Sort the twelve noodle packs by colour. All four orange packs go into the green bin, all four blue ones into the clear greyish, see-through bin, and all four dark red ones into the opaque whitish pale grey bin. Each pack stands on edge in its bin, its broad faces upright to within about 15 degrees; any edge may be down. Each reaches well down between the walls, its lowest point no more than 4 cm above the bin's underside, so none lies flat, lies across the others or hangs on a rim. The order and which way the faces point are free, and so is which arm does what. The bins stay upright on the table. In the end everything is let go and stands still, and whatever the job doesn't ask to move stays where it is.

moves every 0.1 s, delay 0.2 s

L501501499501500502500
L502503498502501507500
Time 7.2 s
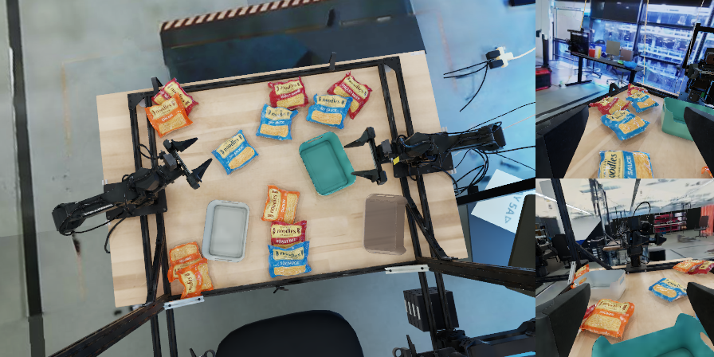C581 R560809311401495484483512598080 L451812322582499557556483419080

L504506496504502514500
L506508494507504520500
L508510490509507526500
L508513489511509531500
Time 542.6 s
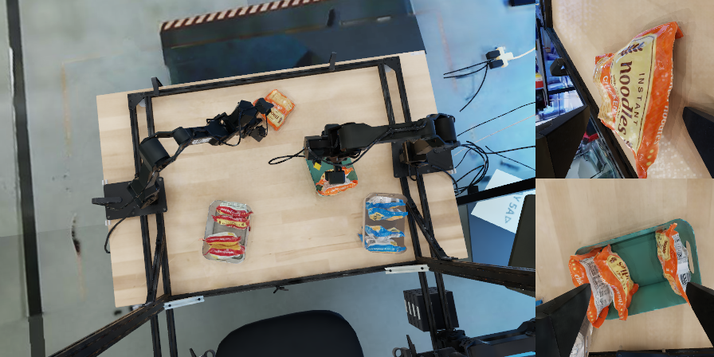C581 R546817313491600496500504600079 L499854364561565546449576460078

R478503524496533498500
R477504527495536498500
R478505530495537498500
R479506532495538498500
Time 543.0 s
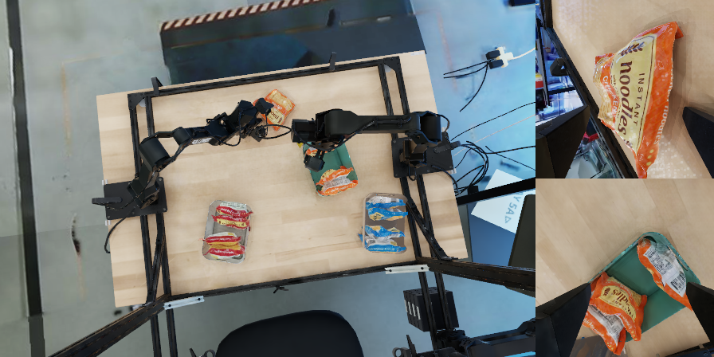C581 R537818322492600495543508590079 L499854364561565546449576460078

R480507534495538497500
R481508537495539497500
R483508539495539498500
R485510539495538498500
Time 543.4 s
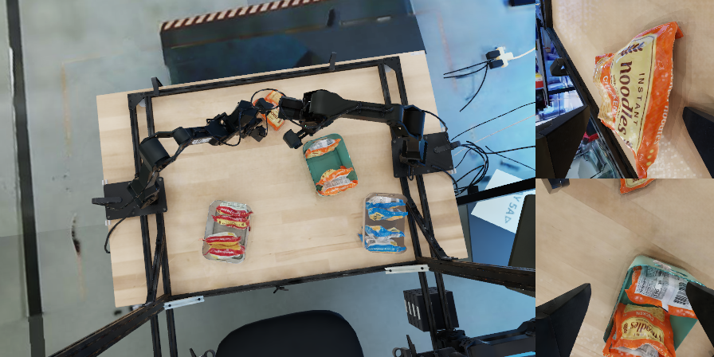C581 R528821335493599493583510555079 L499854364561565546449576460078

R487512540495538497500
R490512540495537497500
R493511540495536498500
R495512538495535498500
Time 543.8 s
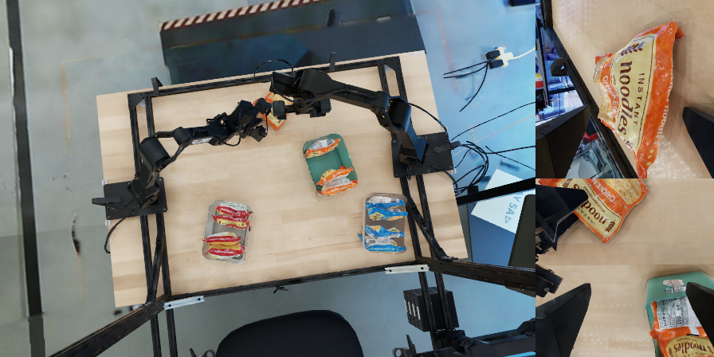C581 R523825352492599491600508504079 L499854364561565546449576460078

R496512537495533498500
R498511536495530498500
R499511533496528499500
R501511529497525499500
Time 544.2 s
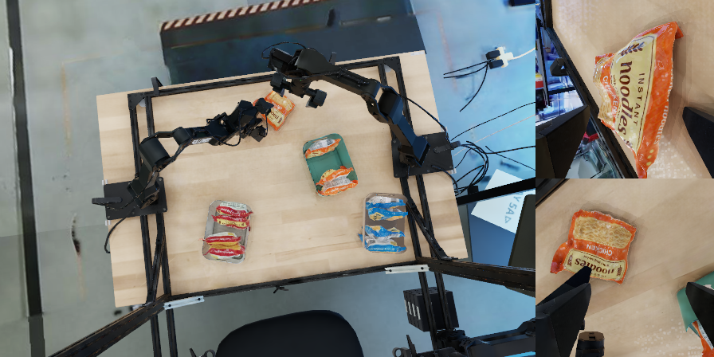C581 R521830367491599489590503457079 L499854364561565546449576460078

R502510526497522498500
R502509522497519498500
R501506518497515499500
R502505513498511500500
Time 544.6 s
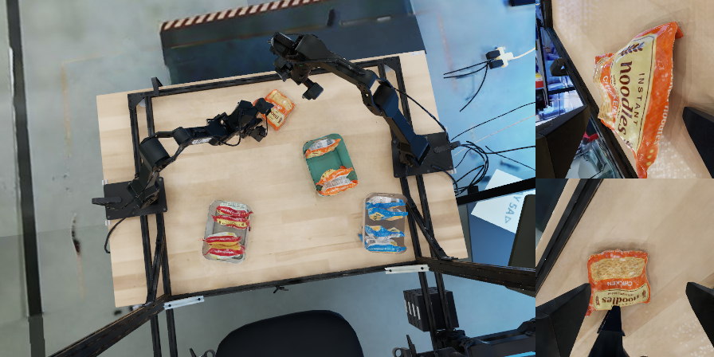C581 R522834379490599488571499430079 L499854364561565546449576460078

R501503507499506500500
R500502503
hold
hold
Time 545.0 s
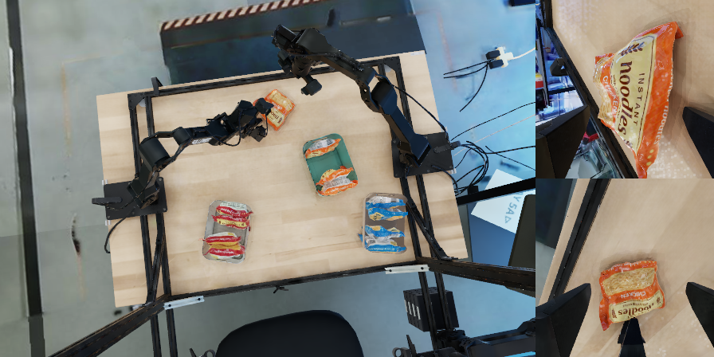C581 R522836383489599488561497421079 L499854364561565546449576460078

hold
hold
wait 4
R498513501500497500490
R496527502500495500490
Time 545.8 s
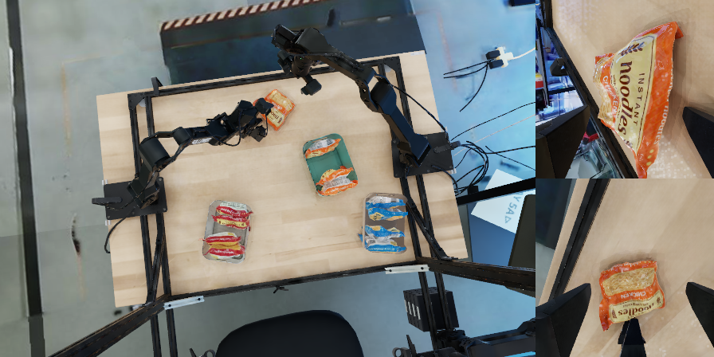C581 R522836383489599487561496421079 L499854364561565546449576460078

R496535503500493500483
R496534503500493500488
R495531502500493500483
R496527501500495500488
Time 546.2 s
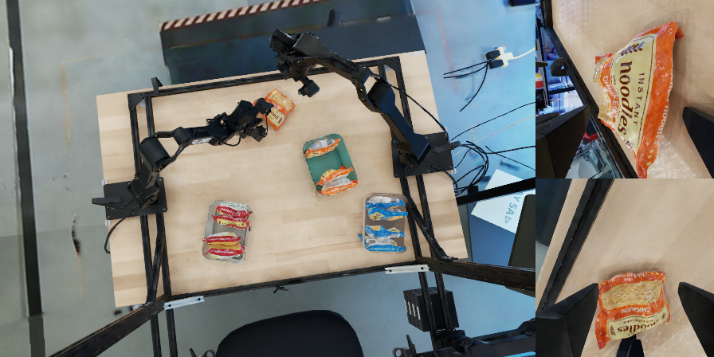C581 R521846384490599487566497425063 L499854364561565546449576460078

R497521501500495500493
R498516500
R498512499
R499511498
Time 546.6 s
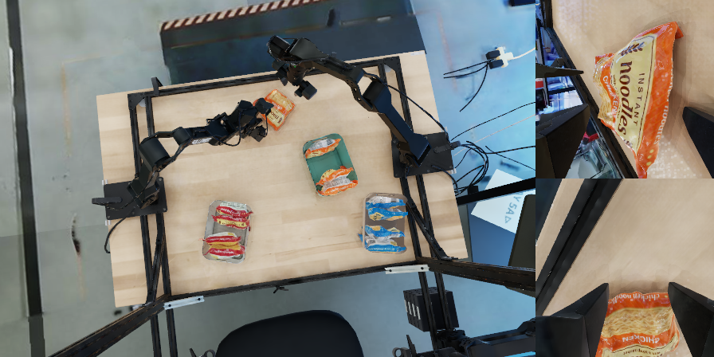C581 R520856385491599486571497430048 L499854364561565546449576460078

R499510497
R499509498
R500505499
R500504499
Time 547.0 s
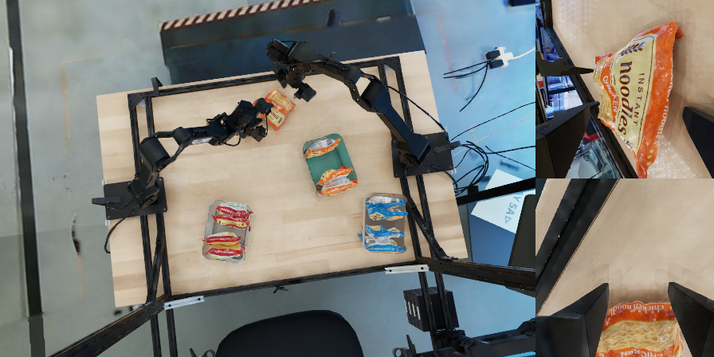C581 R519860384491599486572497430048 L499854364561565546449576460078

R500505499
R499505499
R500506498
R500505498
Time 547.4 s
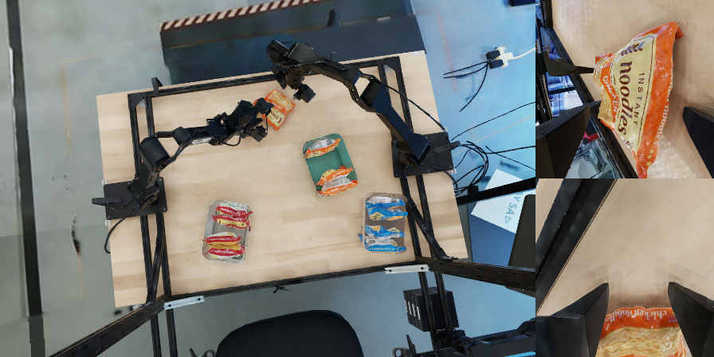C581 R519862384491599486572497430048 L499854364561565546449576460078

R500503499
R501503499
R500502499
R500502499
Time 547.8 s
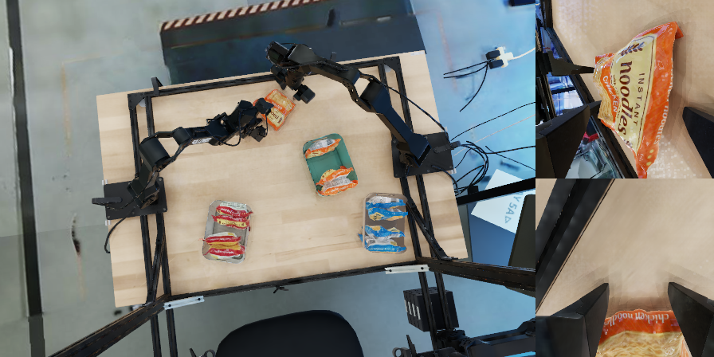C581 R519863384491599486572497430048 L499854364561565546449576460078

hold
R501502500
hold
L503500504500499500500
L507500506500498500500
L507500506
L506500504500498500500
L506501505
L506501506
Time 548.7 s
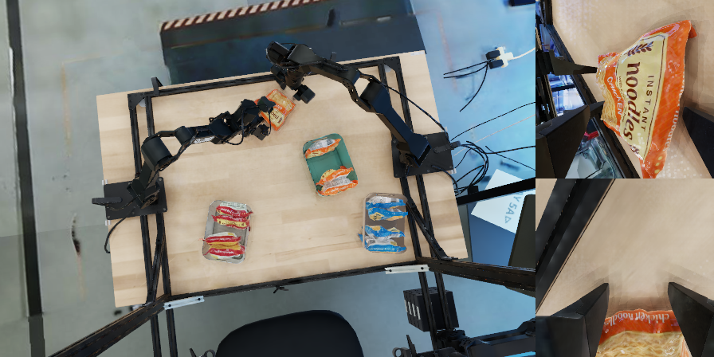C581 R519863384490599486572497430048 L501854365560565548450576460078

L504501503
L504501503
L505500504
L505501504
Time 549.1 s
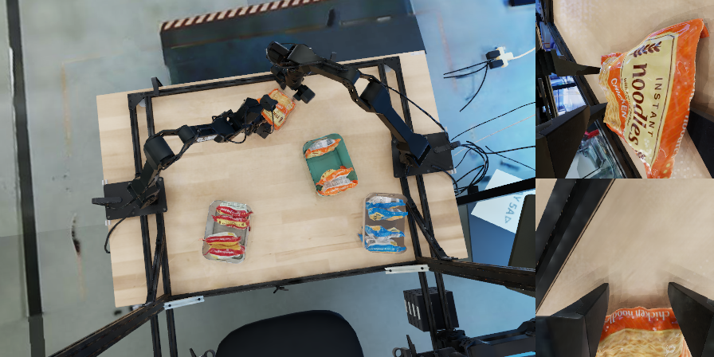C581 R519863384490599486572497430048 L503854367559565548450576459078

L504501503
L504501503
L504501504
L504500504
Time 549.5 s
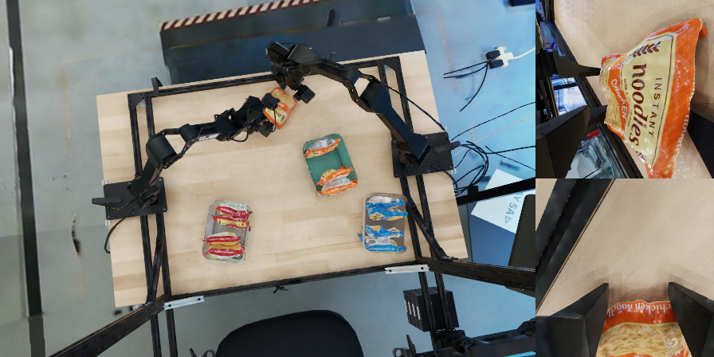C581 R519863384490599486572497430048 L505854368559564548450576459078

L504501503
L503501502
L503502503
L504502504
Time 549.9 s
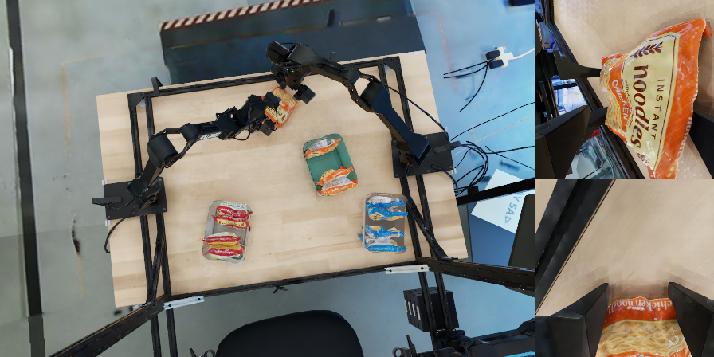C581 R519863384490599486572497430048 L506854369559565548450576459078

L505501504
L505501504
L504501503
L503501501
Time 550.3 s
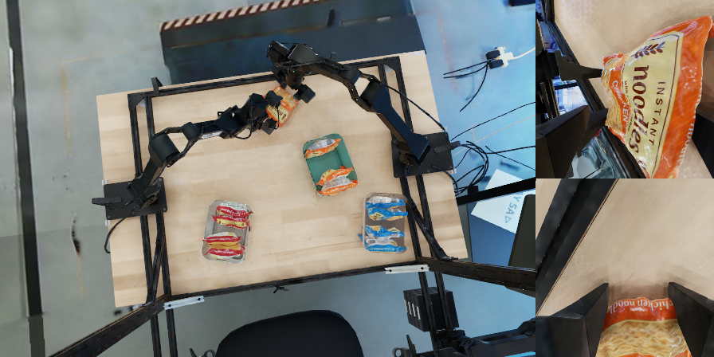C581 R519863384491599487572497430048 L507854370559565548450576459078

hold
hold
hold
R500502498
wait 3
R501502498
R500501498
hold
hold
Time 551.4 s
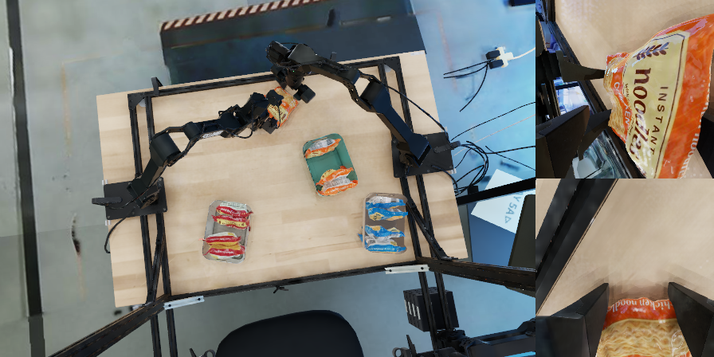C581 R519863384491599487572497430048 L508854371559565548450576459078

R500502499
R500501499
R500501498
L502498502500499500491
L504495503500499500491
R500501498 L504494504500499500477
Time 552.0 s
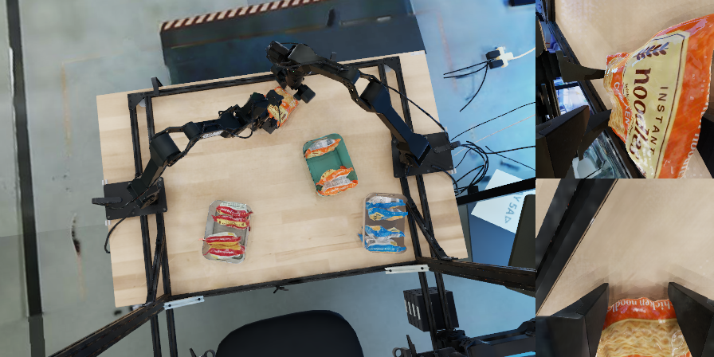C581 R519863384491599487572497430048 L508854371559565548450576459077

R500501498 L506494504500500500482
L506492505501500499489
L506491506
L505492504
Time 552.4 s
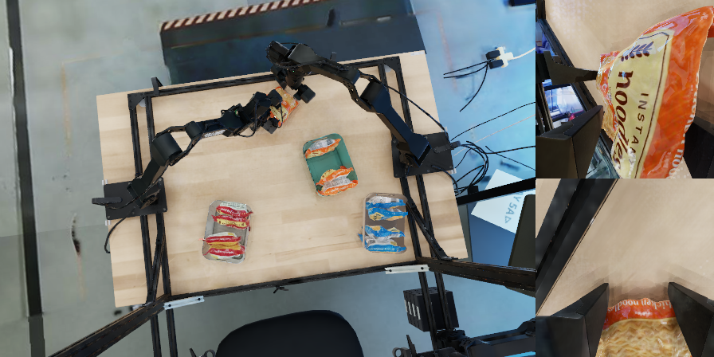C581 R519863384490599487572497430048 L509855371556568547448574457054

L503493503
L503493502
L503493502
L503494502
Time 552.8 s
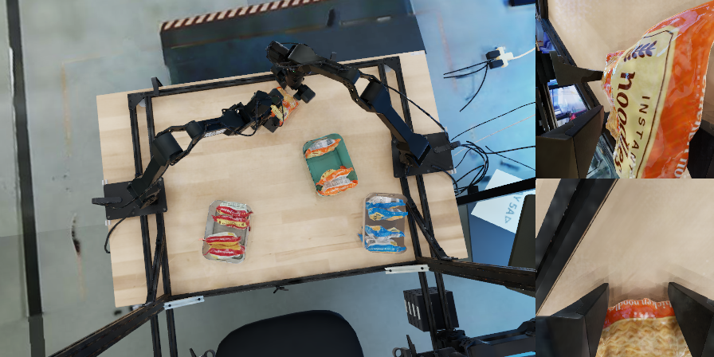C581 R519863384490599487572498430048 L509855372557567548448574457054

L501496502
L501498501
R500501498
R499501498
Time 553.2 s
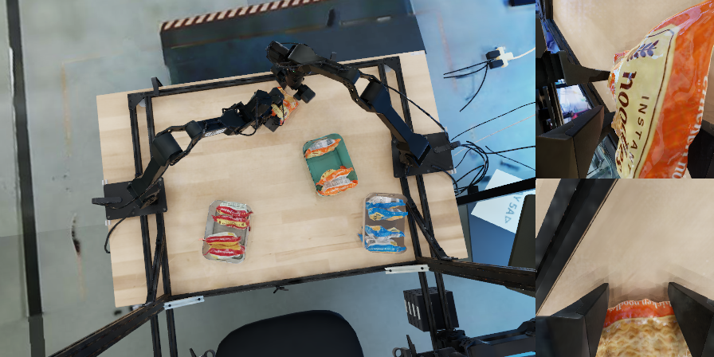C581 R519863384490599487572498430048 L510854372557566548449575458054

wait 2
R500502499
R500501499
hold
L499499499500500500489
L498498498500500500489
L498499498500500500471
L497501497500500500476
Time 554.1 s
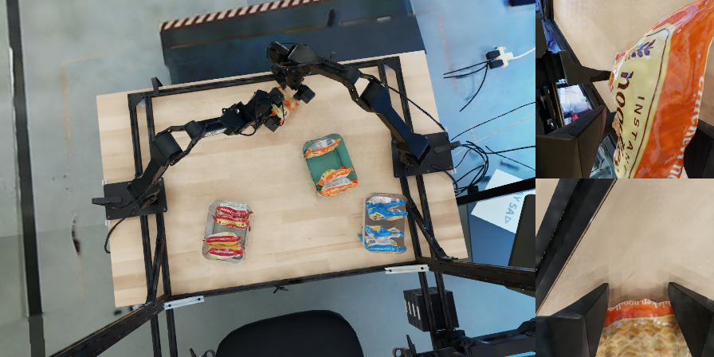C581 R519863384490599487572497430048 L510853372558566548449575458047

L498501498500500500465
L499501499500500500471
L501500499500501500472
R501501499 L500499500500500499472
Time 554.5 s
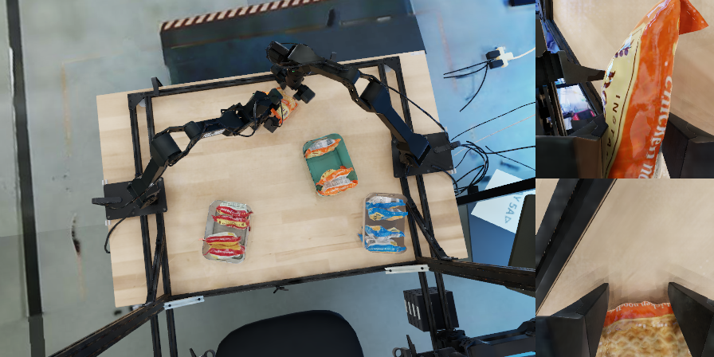C581 R519863384490599487572497430048 L509853372558566548449575458029

hold
R502495502 L500499500
R504491504
R504490504 L501498500
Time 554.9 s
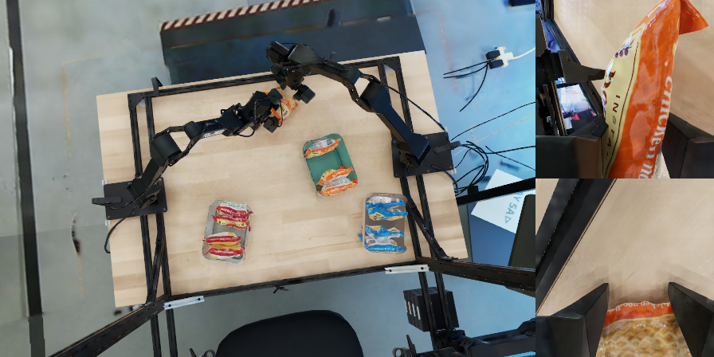C581 R519863384490599486572497430048 L509854372558566548449575458029

R504487505500500501506 L499496499
R505484504501500501506 L497492498
R506483504 L497491497
R506485502501500501509 L496489498
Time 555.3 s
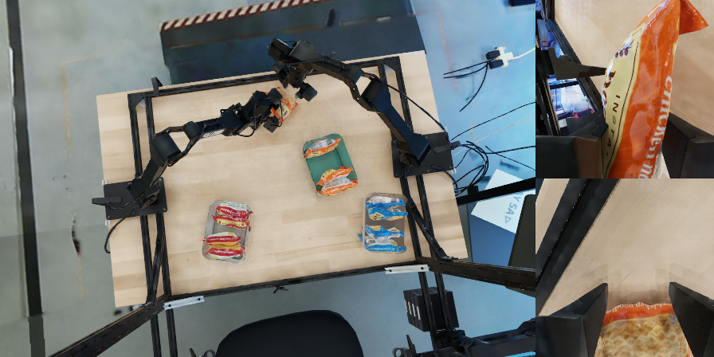C581 R521860385491598485571496430051 L509852372558566548450575458029

R507485501501500501509 L496487497
R508484500501500501506 L496486497
R508485500 L497486496
R505486501500500500509 L496487497
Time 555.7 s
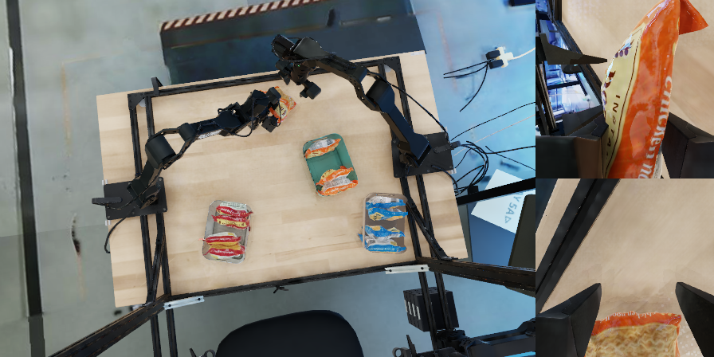C581 R523855385491598485572496430061 L508848370558566548450575458029

R505489501500500500509 L497486497
R504489501501500501505 L496486498
R505490501 L496486498
R504490500 L497485497
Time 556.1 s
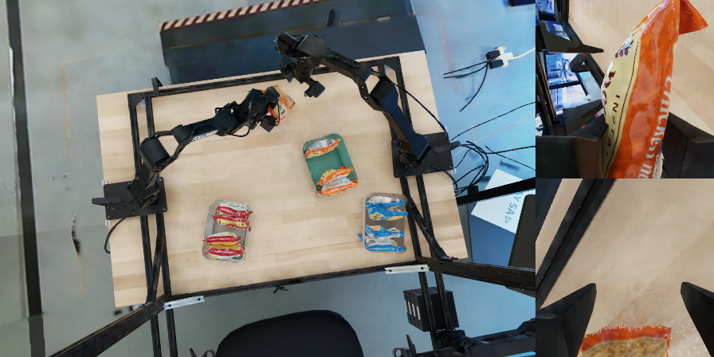C581 R526851385492598485571495430070 L506842369558566548449575458029

R504491501 L498486498
R503491501 L498487498
R502493501 L498491499
R502493501501500501509 L499492499
